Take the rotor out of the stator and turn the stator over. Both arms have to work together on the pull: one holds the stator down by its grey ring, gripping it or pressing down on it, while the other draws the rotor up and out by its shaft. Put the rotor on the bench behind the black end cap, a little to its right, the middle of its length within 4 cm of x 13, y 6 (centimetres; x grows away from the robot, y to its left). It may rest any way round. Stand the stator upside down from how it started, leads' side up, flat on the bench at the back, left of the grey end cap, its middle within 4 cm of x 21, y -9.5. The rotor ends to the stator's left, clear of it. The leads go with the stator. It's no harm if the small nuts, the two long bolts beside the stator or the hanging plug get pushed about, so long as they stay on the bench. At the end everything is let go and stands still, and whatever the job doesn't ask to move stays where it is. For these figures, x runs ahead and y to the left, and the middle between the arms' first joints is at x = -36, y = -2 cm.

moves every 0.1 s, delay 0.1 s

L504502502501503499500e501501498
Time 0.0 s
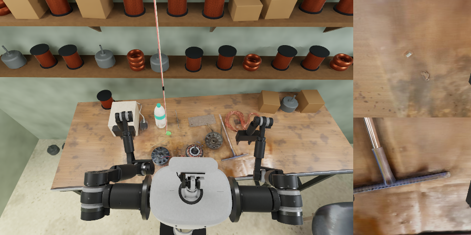C555 R622815410499600498600501501080e630794344 L409810420500600504600501498080e435789354

R498502499 L515505508504510498500e500504494
R498502499 L533511511506520496500e502509487
R498501499 L552517512508529493500e505512481
L572519510511535489500e507515475
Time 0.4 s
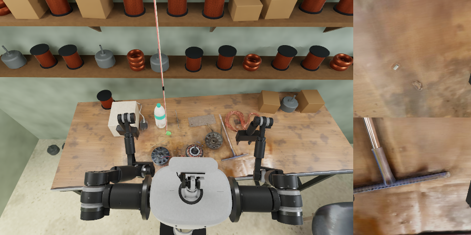C555 R623815410499600498600501501080e630794344 L419814423507599509597496477080e436791350

L587518502513538486500e508516470
L602515491515541483500e510517465
L611507479516541480500e511515464
L613497467516539478500e511514463
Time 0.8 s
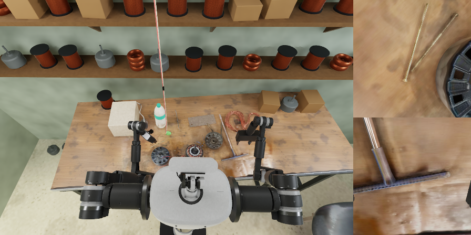C555 R623815410499600498600501501080e630794344 L460820422539591516564486425080e440797337

L609487458515535477500e510511465
L599479453515530476500e510509466
L585474451513525477500e509507468
L567473455510519480500e507505473
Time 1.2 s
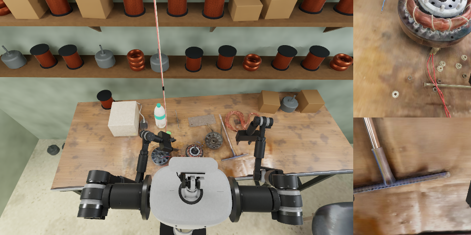C555 R623815410499600498600501501080e630794344 L504813404574567506515492402080e444802323

L547476465508513484500e505504480
L525485479505507491500e502502488
L508496492502503498500e500501496
hold
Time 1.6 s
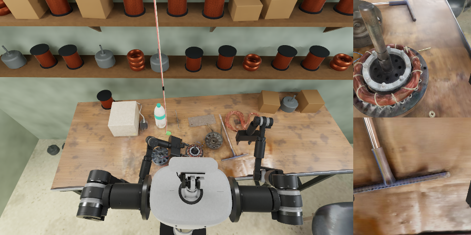C555 R623815410499600498600501501080e630794344 L521805391586551498498499400080e447803316

hold
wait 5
R499500502501498500500e501500500
R495501507503494501500e504499500
R489502514506488501500e507499499
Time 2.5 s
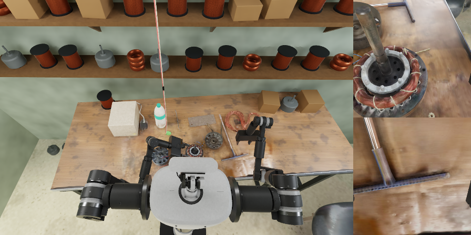C555 R622815411499600499600501503080e631794344 L522805391586551497497499400080e447803315

R483502519508482502500e511498499
R475502521510477503500e515497499
R467503522512473504500e518496498
R458504520513469506500e521496497
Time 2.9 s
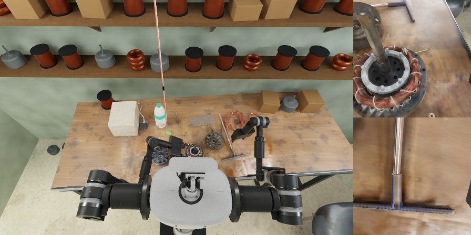C555 R612815419493599512594503533080e635793343 L522805391586551497497499400080e447803315

R451503514514467507500e524494496
R446503505513468508500e525493496
R440503496512467511500e527492496
R438503487512468513500e528491495
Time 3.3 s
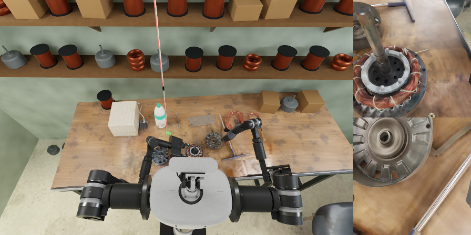C555 R588816425471593524567501575080e645790341 L522805391586551497497499400080e447803315

R442502478511471514500e530489494
R446501470508474516500e531488494
R452499465507477517500e530486494
R461498464505482517500e530486493
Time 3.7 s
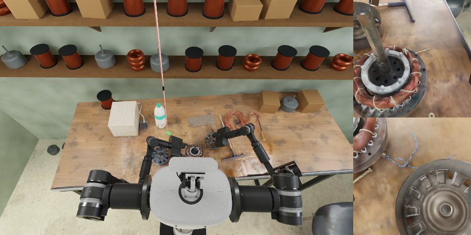C555 R565815418444580521533498594080e655787339 L522805391586551497497499400080e447803315

R470498465503487516500e529485493
R478498470502491515500e528484493
R487500476501495513500e526485493
R495502481500499512500e525485492
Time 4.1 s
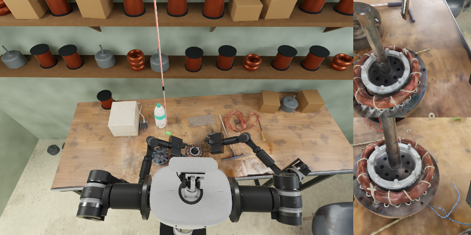C555 R548812403420558512512497599080e668780336 L522805391586551497497499400080e447803315

R501504486499502510500e523485492
R504505492499504507500e519487494
R507507495499504505500e515488495
R508507497499504503500e513490496
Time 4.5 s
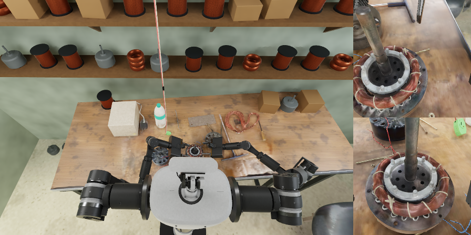C555 R547813399412546515516498599080e676775333 L522805391586551497497499400080e447803315

R508507499499503502500e509493497
R504504499e505496498
R502503499e502498499
hold
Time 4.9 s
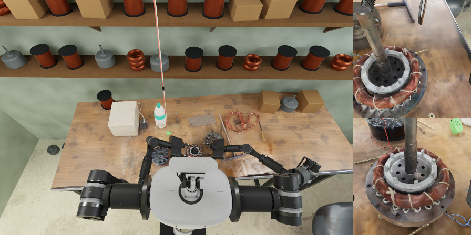C555 R549815398411543517519500598080e679772331 L522805391586551497497499400080e447803315

hold
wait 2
R498503500500501500486 L503502504500499497500
R496507500500501500486 L507504508500500494500
R495509500500500500495 L507507509499500494500e477506507
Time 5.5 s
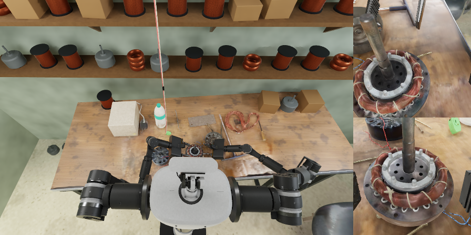C555 R550815399412543518520499598071e680772331 L523804392587549498497501400080e447803315

R495509500 L507507509499500494500e469507510
R495509500 L504511508500500495500
R494509499 L506509509500500495500
R495509499 L508507509500500494492e478503510
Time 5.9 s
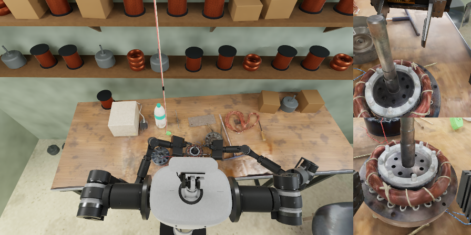C555 R548819399412543518520499598066e677774331 L527807395592538497497500400080e439805318

R496509499 L508506509500500494492e471504512
R497505500 L501508503
R498505500 L503505504500500498494
R498507500 L507504505500500495494e481501510
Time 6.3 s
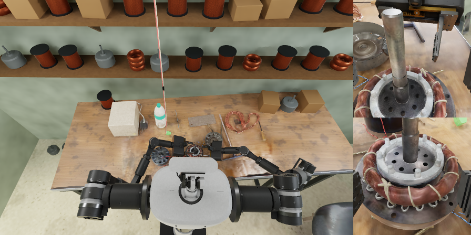C555 R547822399412544518520499598066e675776331 L530809398595532497497500400071e433806321

R499506500 L507504503499500496500e474501512
R499505500 L503507502500500499493
R499506500 L505505503500500497493
R499506499 L507503503500500496500e487499509
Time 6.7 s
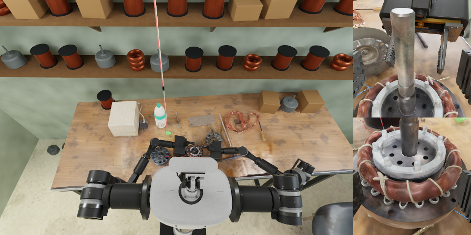C555 R546825399412544518520499598066e674778330 L532810400596527498498500400062e428806324

R500504499 L504502502e481499511
R500503500 L502505499500501498500
R500504500 L504503501500501496500
R500503500 L505502502500500496500e493499506
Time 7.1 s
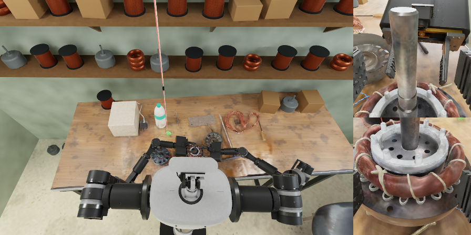C555 R546827399412544518520499598066e673779330 L535811400598521497497500400060e423805327

R500503500 L504501502e489499507
R500503500 L503503500
R500502500 L504502500
R500502500 L503501500
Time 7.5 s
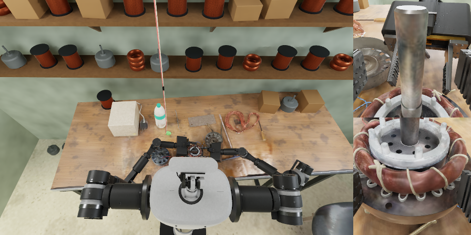C555 R546828399412544518520499598066e673779329 L537811401598518497497500400060e421805329

R499502500 L503500500e490498507
R499502500 L503500500e488498509
R500502500 L502503498
L502502500
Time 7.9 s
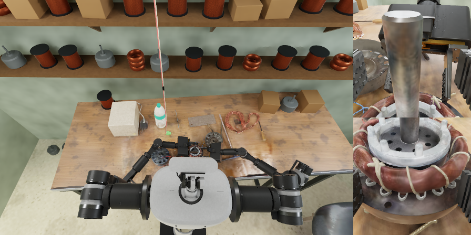C555 R546829399412544518520500598066e673780329 L539811400598517497497500400060e420805331

R500502499 L502501500
Le493498506
R500502500 L501500500499500499460e490498507
R500502501 L499501500500500500460
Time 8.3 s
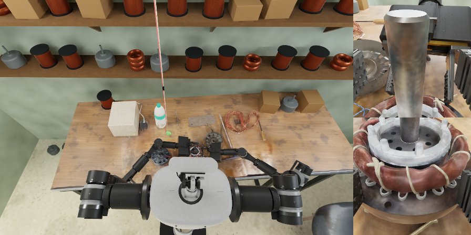C555 R546829399412543518520500598066e672780329 L540811400599517497497500400052e419804332

R499502500 L499501501500500500460
R500503500 L499500500500500500477
R500503500 L500500500500500500489
R500503500 L500500500500500500488
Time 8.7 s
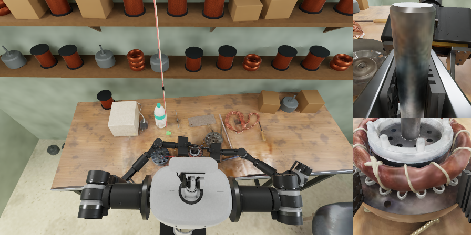C555 R546830399412543518520500598066e672780328 L539812401599517497497500400013e417804333

R500502500 L500501500500500500488e493498505
R500503500 Le492498506
R500503501
R500502501
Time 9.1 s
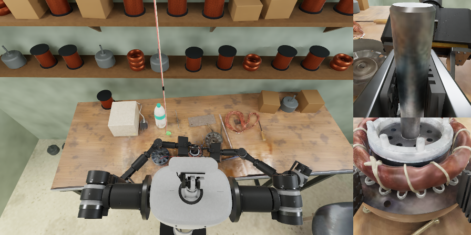C555 R546830399411543518520500598066e672781328 L539812401599517498497500400013e415804334

R500502500
R501502500
R501502501
R500502500
R500502500
R501502500
R501502500
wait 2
R500502501
hold
R501502500
R501502500 L500494500
L501488500
L501486500
R500502500 L501485501
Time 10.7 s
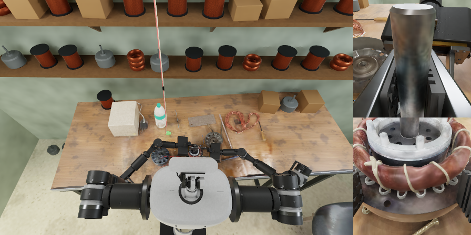C555 R546830399411543518520500598066e671781328 L539812401598518498498500400013e414803335

L501484501
L500484500
L500484501
L500485501
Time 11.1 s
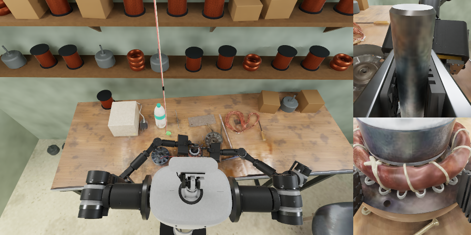C555 R545830399411543518520500598066e671781328 L539805401598519497497499400013e414803336

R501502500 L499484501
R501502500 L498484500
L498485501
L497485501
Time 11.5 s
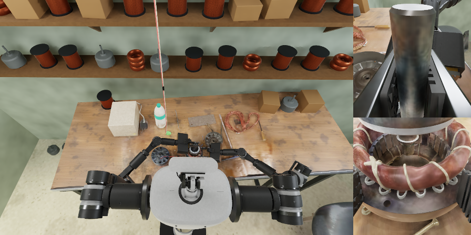C555 R545830399411543518520500598066e671781328 L538800401598519497497499400013e413802337

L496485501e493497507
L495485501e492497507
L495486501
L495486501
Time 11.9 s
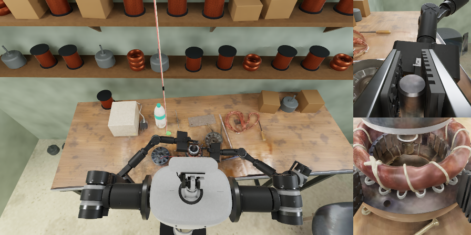C555 R545830399411542518520500598066e671781328 L537792401598517497497499400007e411801339

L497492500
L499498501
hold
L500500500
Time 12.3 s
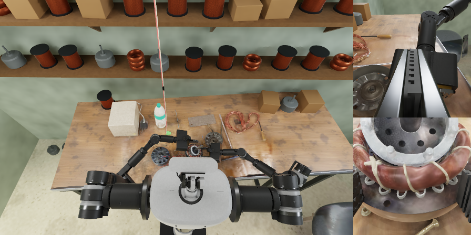C555 R545830399411542518520500598066e671781328 L537789401599517498498500400000e411801340

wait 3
L501506500500500504540
L502512500501500507540
L502512500502500508540
L502513499501500509528
L502513499502500509512
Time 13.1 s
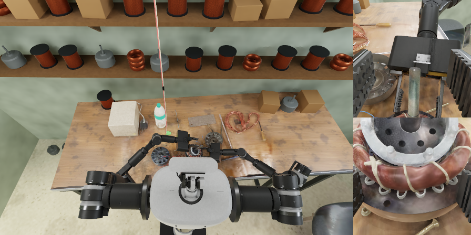C555 R545830399411542518520500598066e671781328 L538794401596527498498501400053e411800342

L502512499502501508500
L503512499501501508500
L503512500501500509500
L504512499502500508500
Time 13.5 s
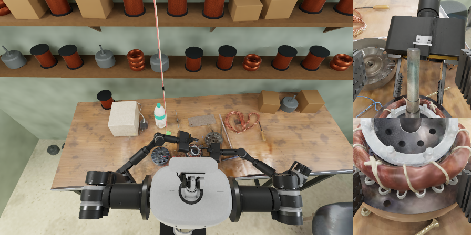C555 R545830399411542518520500598066e671781328 L538800400592539498497503400061e412799345

L505511499502500508500
L503506499500500505500
L503505500501500504500
L503508500501500505500
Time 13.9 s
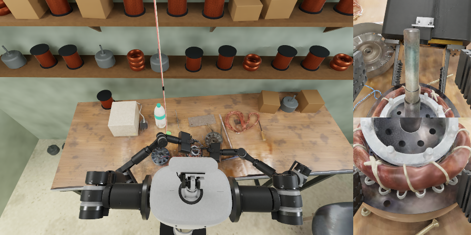C555 R545830399411542518520500598066e671781328 L539804400587548500497505400061e413797348

L504507499501501505500
L504506500501500505500
L504506500501500505500
L504505499500500504500
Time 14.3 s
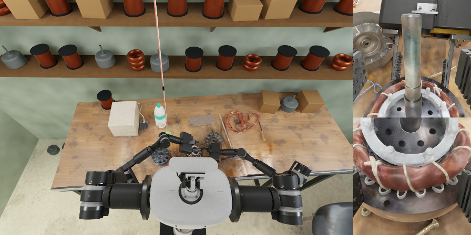C555 R545830399411542518520500598066e671781328 L540808400583555500496506400061e416796349

L504504501500500504500e511500500
L503502500e509501498
L503501500
L502503500
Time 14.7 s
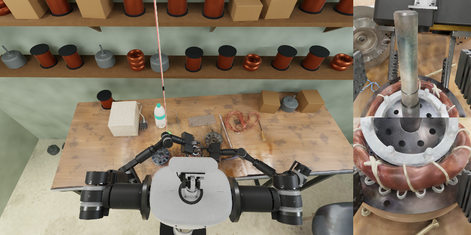C555 R545830399411542518520500598066e671781328 L542809400581559500496506400061e419796350

L502503500
L503503500
L502502500
L501501500
